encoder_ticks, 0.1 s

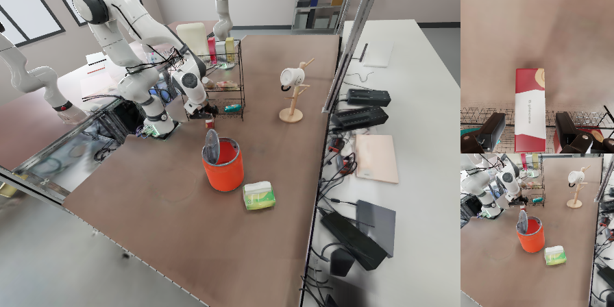R joints 0 -10 6 -161 39 135 44, 307 117 100, -18 42 -89, -94 -35 2, 64. Camera 851 -610 748, -33 56 -76, 91 39 -11
2048,1931,2112,217,2494,3584,2544,64

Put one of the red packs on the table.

2063,1945,2121,199,2536,3634,2526,64
